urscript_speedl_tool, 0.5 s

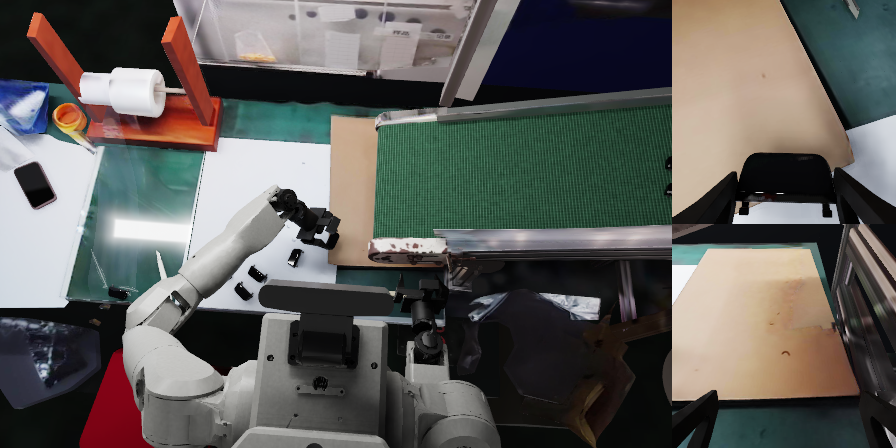R 244 1278 321, 3 39 92, 100 4 -4, 89. L 7 1361 460, 62 74 -26, -39 1 -92, 58. Camera 1423, 2 94 35, 100 -2 0

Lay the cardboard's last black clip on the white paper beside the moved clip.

speedl(in_tool([0.000, 0.000, 0.000, 0.00, 0.00, 0.00]), a=5) # right
rq_move(3) # right
speedl(in_tool([-0.036, 0.096, -0.005, 0.00, 0.00, 0.00]), a=5) # left
rq_move(109) # left
